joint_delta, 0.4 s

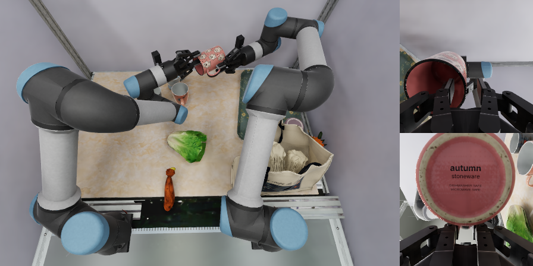R joints -194 -35 47 -12 -44 -90, 617 -139 252, -51 86 0, 0 0 -100, 17. L joints -209 -50 104 -234 -120 -90, 630 -39 295, 51 -86 0, 0 -1 100, 34. Camera -7 -45 909, 44 0 -90, -2 -100 -1

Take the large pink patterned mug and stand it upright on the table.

R500500500500500500483 L486516468517513500482
